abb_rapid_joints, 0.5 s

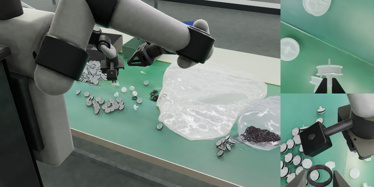R joints -48 53 -57 -93 33 -6 -64, 435 -71 194, -13 82 -56, 99 17 1, 24. L joints -49 22 -64 -73 -45 -17 -67, 496 49 45, 8 2 -100, -46 89 -2, 4. Camera -441 -506 692, 76 34 -55, 41 -91 0
T_ROB_R: MoveAbsJ [-47.5,52.8,-57.2,-93.3,32.8,-6.2,-63.7], vmax, fine, tool0;
T_ROB_R: g_MoveTo 23.9;
T_ROB_L: MoveAbsJ [-49.4,21.9,-63.6,-72.8,-44.7,-17.1,-66.9], vmax, fine, tool0;
T_ROB_L: g_MoveTo 4.2;

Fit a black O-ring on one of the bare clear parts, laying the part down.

T_ROB_R: MoveAbsJ [-39.8,46.7,-57.8,-93.6,34.3,-7.8,-51.9], vmax, fine, tool0;
T_ROB_R: g_MoveTo 14.1;
T_ROB_L: MoveAbsJ [-49.5,33.7,-57.6,-78.6,-24.1,-17.2,-68.3], vmax, fine, tool0;
T_ROB_L: g_MoveTo 0.0;
